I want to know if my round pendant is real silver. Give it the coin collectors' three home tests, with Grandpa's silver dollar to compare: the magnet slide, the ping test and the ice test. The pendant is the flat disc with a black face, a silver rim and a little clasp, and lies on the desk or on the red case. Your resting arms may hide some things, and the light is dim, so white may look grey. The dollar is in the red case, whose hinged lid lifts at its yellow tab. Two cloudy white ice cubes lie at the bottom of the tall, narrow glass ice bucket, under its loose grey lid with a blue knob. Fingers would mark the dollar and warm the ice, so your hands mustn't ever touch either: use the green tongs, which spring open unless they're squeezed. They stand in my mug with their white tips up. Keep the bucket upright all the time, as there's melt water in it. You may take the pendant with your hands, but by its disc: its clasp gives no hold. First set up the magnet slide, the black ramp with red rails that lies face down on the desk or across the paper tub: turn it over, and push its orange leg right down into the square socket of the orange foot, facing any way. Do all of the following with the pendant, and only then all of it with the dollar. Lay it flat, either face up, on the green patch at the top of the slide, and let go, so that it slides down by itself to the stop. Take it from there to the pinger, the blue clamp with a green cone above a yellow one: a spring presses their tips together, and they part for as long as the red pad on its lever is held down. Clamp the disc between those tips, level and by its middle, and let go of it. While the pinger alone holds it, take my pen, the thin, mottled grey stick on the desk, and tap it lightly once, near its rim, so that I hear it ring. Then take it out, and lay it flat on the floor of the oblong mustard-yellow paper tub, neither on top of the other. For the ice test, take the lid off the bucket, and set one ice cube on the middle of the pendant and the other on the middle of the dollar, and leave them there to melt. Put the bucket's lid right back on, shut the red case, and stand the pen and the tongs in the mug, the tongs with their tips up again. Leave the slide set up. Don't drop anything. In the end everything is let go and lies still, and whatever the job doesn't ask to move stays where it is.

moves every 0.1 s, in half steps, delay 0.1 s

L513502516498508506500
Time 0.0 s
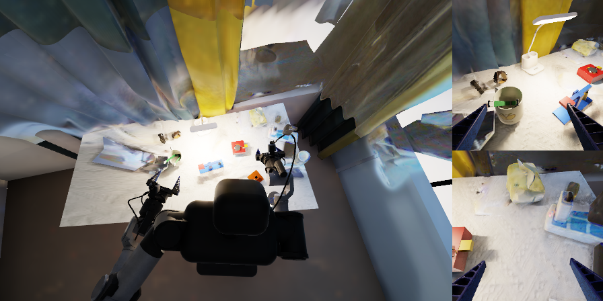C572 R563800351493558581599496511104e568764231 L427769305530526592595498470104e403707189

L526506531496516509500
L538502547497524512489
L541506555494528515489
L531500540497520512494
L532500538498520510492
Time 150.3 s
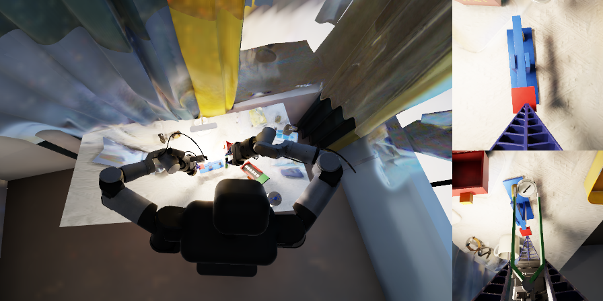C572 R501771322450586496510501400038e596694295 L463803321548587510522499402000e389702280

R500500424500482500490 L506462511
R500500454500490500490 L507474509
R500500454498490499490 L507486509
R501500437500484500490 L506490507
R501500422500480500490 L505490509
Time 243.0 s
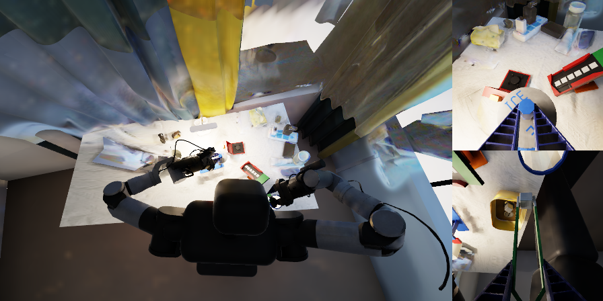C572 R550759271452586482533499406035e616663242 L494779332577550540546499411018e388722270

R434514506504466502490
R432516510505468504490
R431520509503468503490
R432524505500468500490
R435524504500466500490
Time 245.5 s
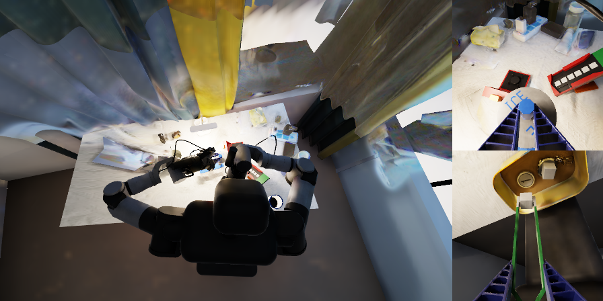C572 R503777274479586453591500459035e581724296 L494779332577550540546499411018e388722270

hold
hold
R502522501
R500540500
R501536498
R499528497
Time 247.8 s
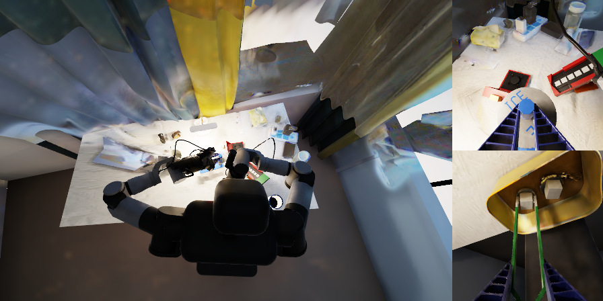C572 R503792274479586453591500459036e581730294 L494779332577550540546499411018e388722270

R500498500500500500509
R500500500
hold
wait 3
R500478500
R500458500
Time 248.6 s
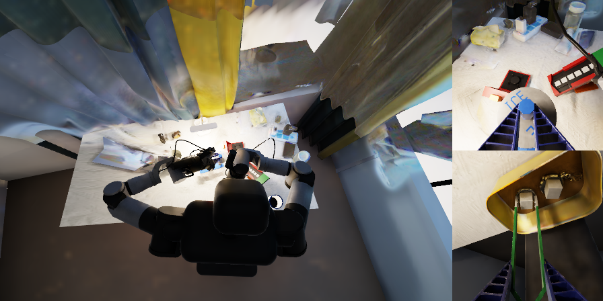C572 R503791274480586453591499459037e581729294 L494779332577550540546499411018e388722270

R497446501
R499444502
R499448502
R499454502
R499474502
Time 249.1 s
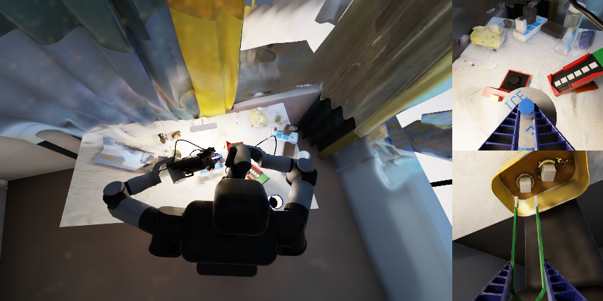C572 R503778274479586453591499459037e581725296 L494779332577550540546499411018e388722270

R499490502
hold
hold
R525490502500500500490
R551480503
R564478504499500502465
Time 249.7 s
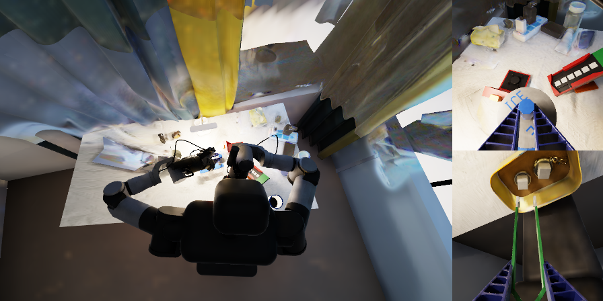C572 R506775274479586453591499459036e584722296 L494779332577550540546499411018e388722270

R565476502497498503466
R557480503497500501469
R557480503499502502469e552464477
R564476504499500502469e555458474
R561478505
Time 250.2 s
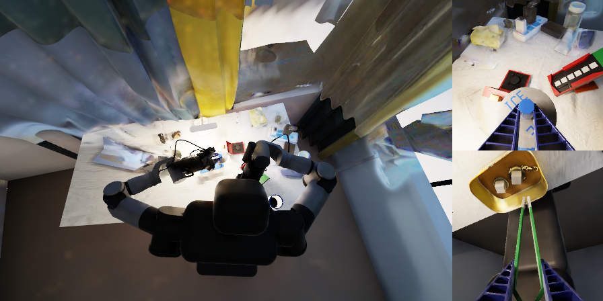C572 R523769275478585451591500459032e599716289 L494779332577550540546499411018e388722270

R559480499497502501490
R565480496497504501490
R563480497497506501490
R560482491499508502490
R565482487499512502490e551444437
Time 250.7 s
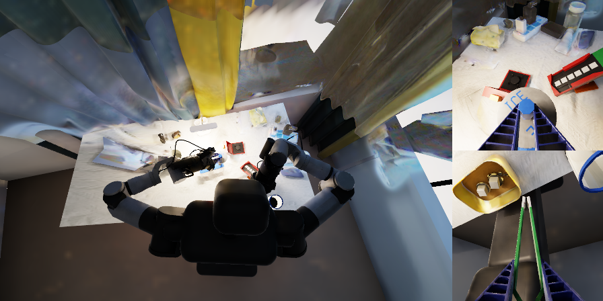C572 R539764275476584451590500456032e611707279 L494779332577550540546499411018e388722270

R558484486498512504490e544442438
R560486482497514501490
R562486477497516501490
R558488477499516502490
R558492473499518502490
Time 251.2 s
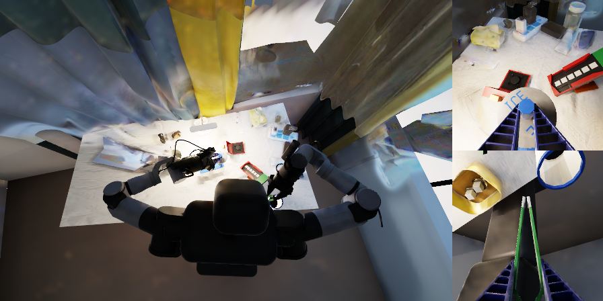C572 R556760270468582453584501445032e622691260 L494779332577550540546499411018e388722270

R561492470499520502490
R558494471497520501490
R556504466498520499490
R558510462499522497490
R554510460497522497490
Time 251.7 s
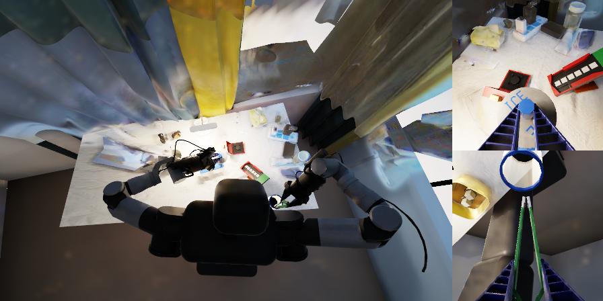C572 R571759263459582460573503432032e621670243 L494779332577550540546499411018e388722270

R547524462501522498490
R545538461504524500490
R538534462504522500490
R521546472508520501490
R506562481514518504490
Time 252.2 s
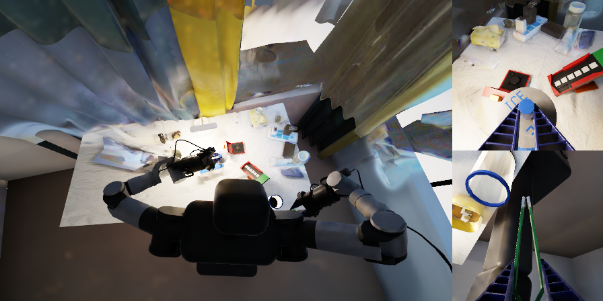C572 R581766254452583472559506420032e616659236 L494779332577550540546499411018e388722270

R502552481512514503490
R496554485513512506490
R491560490515510506490
R492554488512510503490
R496544494506506501490
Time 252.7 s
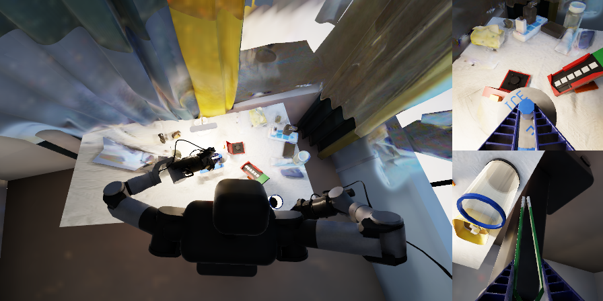C572 R581781251447584489549520415032e618663236 L494779332577550540546499411018e388722270

R496538498
R500532500502502501490
R503524499
R503520499
R502518501
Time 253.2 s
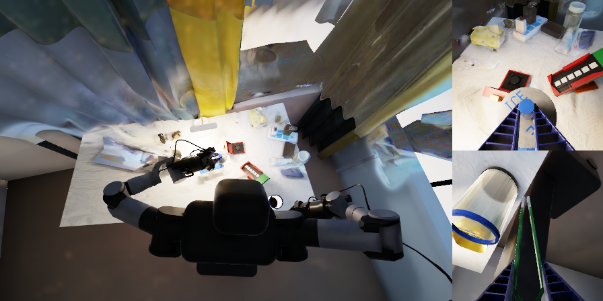C572 R580789250446584492547523415032e621669238 L494779332577550540546499411018e388722270

R500516500
R500514500
R503514499
R503516499
R503512499
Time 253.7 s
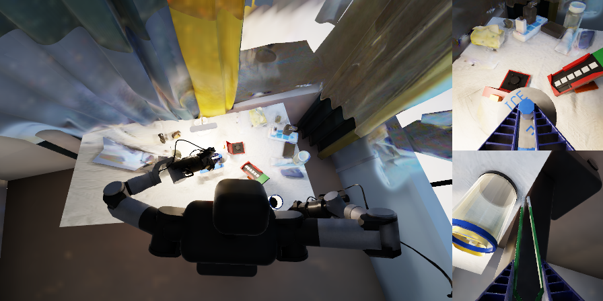C572 R580793251446584492547523415032e622672239 L494779332577550540546499411018e388722270

R503504499
hold
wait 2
R497504507
R491506516
R489504519
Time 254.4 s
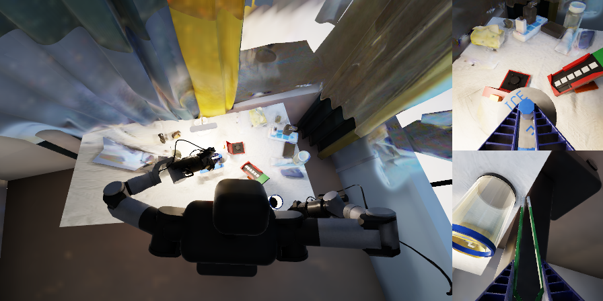C572 R580794251446584492547522414032e623674239 L494779332577550540546499411018e388722270

R492500518
R492500514
R490500513
R490498513
R489498515
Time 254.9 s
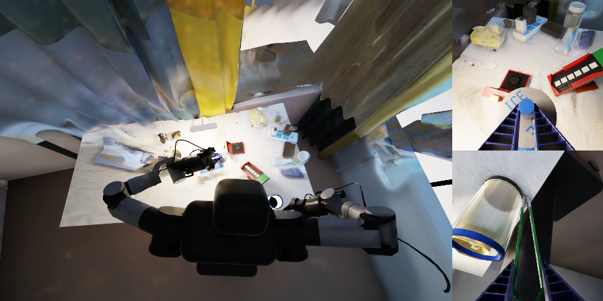C572 R578795255447584492547522414032e623675240 L494779332577550540546499411018e388722270

R490498513
R490498513
R493500510
R495500507
R497500503
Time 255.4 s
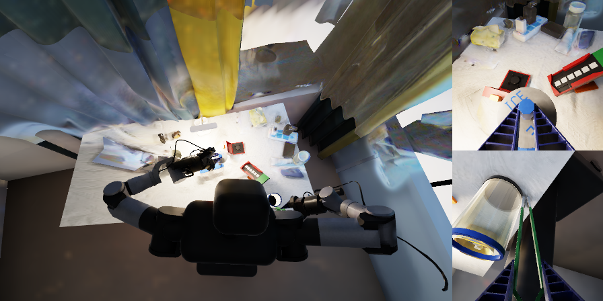C572 R577795257446584492547522414032e623676240 L494779332577550540546499411018e389722270

R498498504
R498498504
R498500504
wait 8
R512494492 L522498485500504500490
R525488483 L542496468500508500490
R542480488 L556492457501512498490
R548474501 L556494457500514500490
R547476512 L551494459500512500490
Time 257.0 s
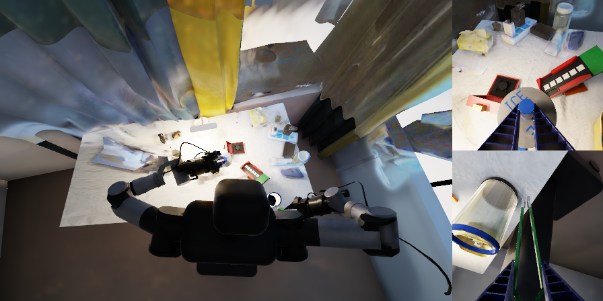C572 R582791256446584492547523415032e622673239 L503779326579550535540500408018e391727271

R547472518 L553492458501512498490
R550466522 L557494455500514500490
R550464526502500501490 L557494453500514500490
R541458535 L559492456501514498490
R536454544504500502490 L557494453500514500490
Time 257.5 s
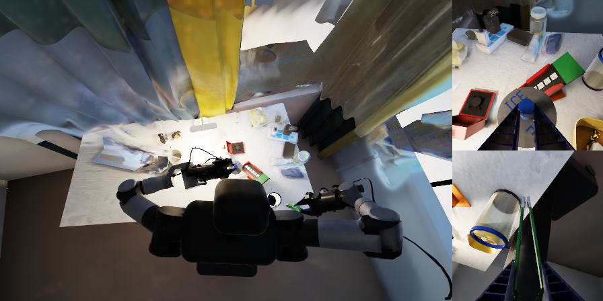C572 R594783261445583492547523415032e621670239 L517778315583550525529500404018e398734274

R532452547 L557492455500514500490
R527456542504500502490 L559492454500514500490
R523458543503500503490 L557494453500514500490
R521460542503500503490 L557494453501514498490
R518468534 L557498455500514500490
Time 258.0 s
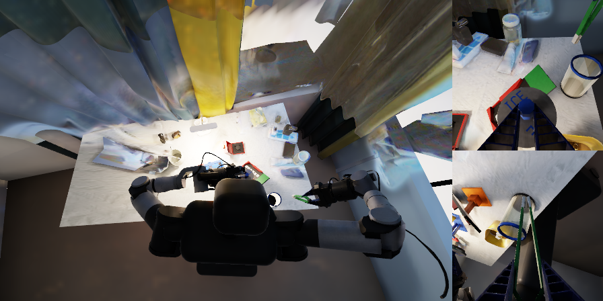C572 R600771272443582494547526416032e621670239 L532776303585550515517500402018e409742279

R513474525502502501490 L557502455500514500490
R510478522 L556502457500514500490
R508488512 L556504457500516500490
R503498503 L556504457502516501490
L556508457500516500490
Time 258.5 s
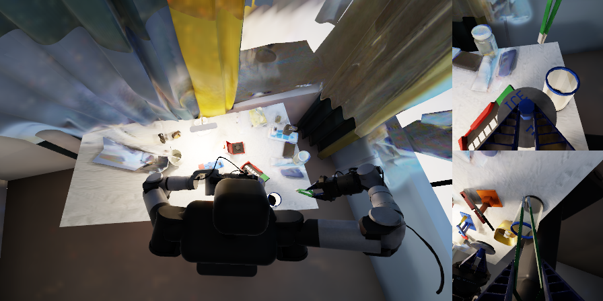C572 R603766278442581496546528416032e621671240 L547776291587550504504500400018e422747283

L556508457500516500490
L555510459499514502490e559514506
L553508458500514500490e557512503
L530506476500508500490
L524512480501506503490
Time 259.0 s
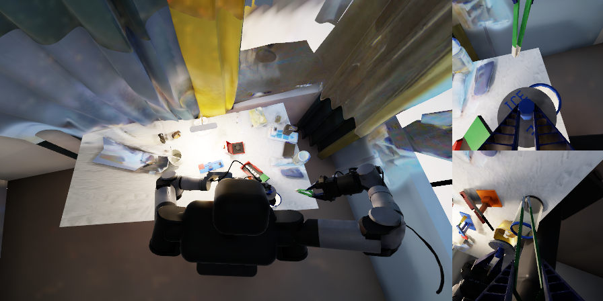C572 R603766278442581496546528416032e621671240 L560778280587549492491500400018e435750285

L529516478
L530514476500504500490
L522514484
L514512489
L511510490
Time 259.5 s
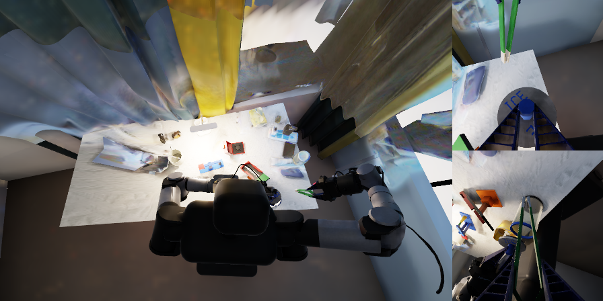C572 R603766278442581496546528416032e621671240 L567781276586550490488500401018e442752285

L511510490
L511510490
L508508492e506494507
L505508493e504492511
L504508495
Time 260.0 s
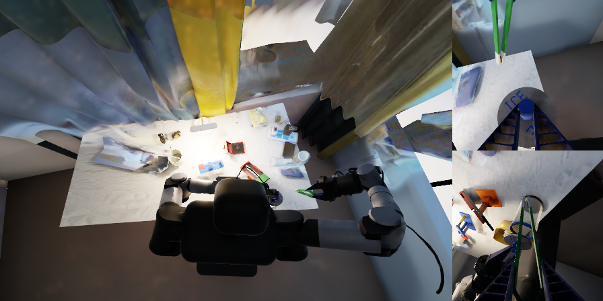C572 R603766278442581495546528416032e621671240 L569783274586550490489499401018e444752284

L506508496
L507504494
L504504495
L502502496
hold
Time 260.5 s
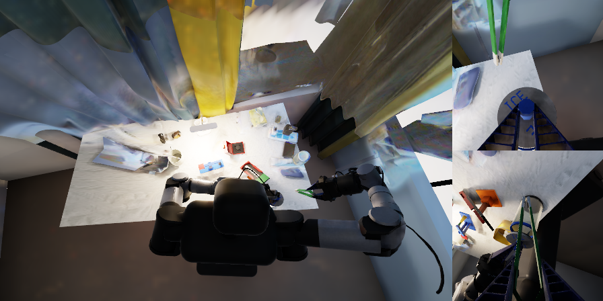C572 R603766278442581495546528416032e621671240 L571784273586550490488500401018e446752284

hold
L500506500500502504508
L498510499502502512500
L499510502503500514500
L500508500503500514500
L501508503503500512500
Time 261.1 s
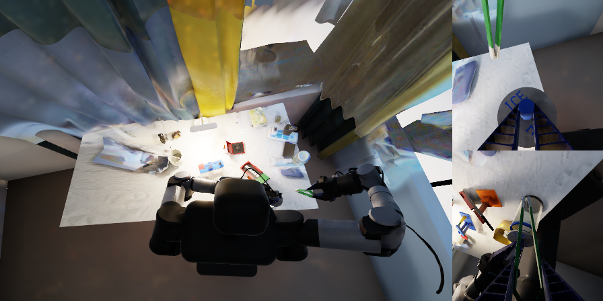C572 R603766278442581495546528416032e621671240 L570786272582557490488500401018e449751286

L501508503502500512500e522478525
L499510502501500507500e514478523
L499512502
L499512502
L498508504
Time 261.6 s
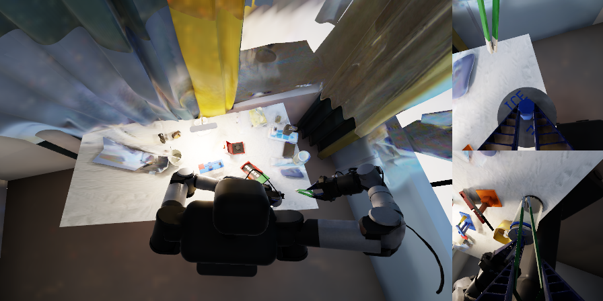C572 R603766278442581495546528416032e621671240 L570788272578562490488500401018e452748289

L502506501
L506506501e505492509
L510504498499500497500e505490509
L504502500
hold
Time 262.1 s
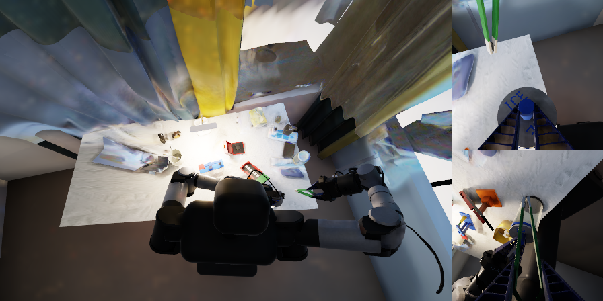C572 R603766278442581495546528416032e621671240 L571789272578561490488500401018e453747290

hold
hold
hold
L500502500502500501522
L500500500500500500522
L501500498500500500513
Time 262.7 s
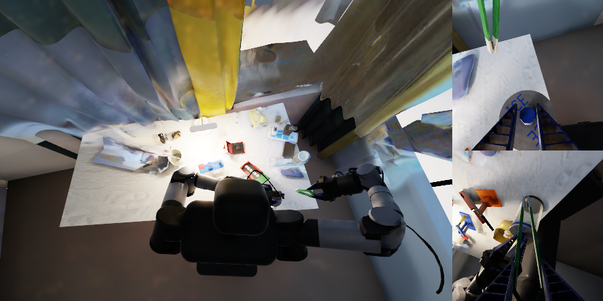C572 R603766278442581495546528416032e621671240 L571790272578561491488500401032e453747290

hold
hold
hold
hold
L485486500
L471472502
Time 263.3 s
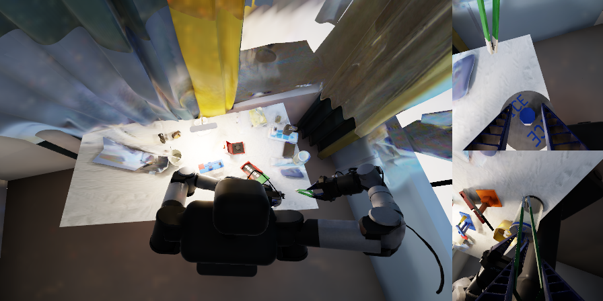C572 R603766278442581495546528416032e621671240 L571789272578562491488500401039e452746291

L464458508
L460452507
L467458505
L474466504e479478519
L485482504e489482515
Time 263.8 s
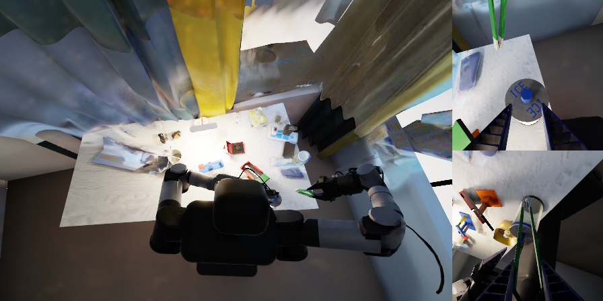C572 R603766278442581495546528416032e621671240 L562780273578562491488500401039e445743294

L497492503
hold
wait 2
R484498517503500508490 L488498523507500499500
R468498534507500514490 L477494549518500495500
R460500548510502517490 L471492566523498492500
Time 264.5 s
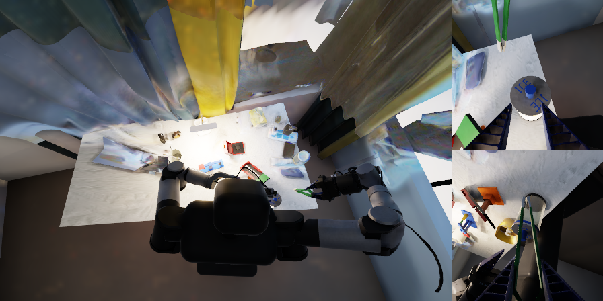C572 R601766280439579496545530416032e622672241 L559778277579561493488504401039e441740296

R458498552510502517490 L471490566523498492500
R459498550509502515490 L470492563520496494500
R459498550509502515490 L470492563521496492500
R458498552510502517490 L470492563523498492500
R457498553510502517490 L469492565522498494500
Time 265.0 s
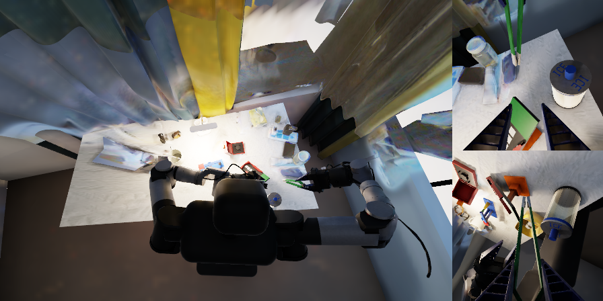C572 R589765292428569503538543418032e624679245 L551776294583556507491526404039e429737296

R474498535506502511490 L480494541513498495500
R473498536506502511490 L479496543513498495506e471502487
R462498547509502515490 L473494558520498494506
R454496552510500517490 L466494573523494492500
R474498535507502509490 L478496545513496495500
